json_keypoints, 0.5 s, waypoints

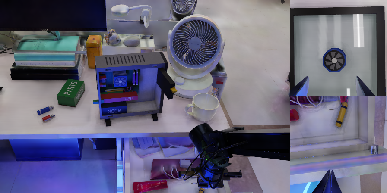R 210 -219 4, 17 -7 -98, 5 -100 8, 0. L 408 668 88, 36 6 -93, 15 -99 -1, 65. Camera -246 -40 699, 77 4 -64, 9 -99 5
{"right": {"points": [189.3, -210.4, 122.4, 209.5, -208.8, 3.7, 210.6, -228.7, 5.3]}, "left": {"points": [365.4, 661.2, 199.5, 414.6, 626.5, 87.4, 401.8, 710.3, 87.8]}}

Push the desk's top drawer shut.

{"right": {"points": [161.5, -213.1, 120.6, 168.9, -204.3, 0.8, 171.4, -224.1, 1.1]}, "left": {"points": [364.7, 661.4, 198.6, 414.8, 625.7, 87.0, 401.4, 710.7, 87.0]}}
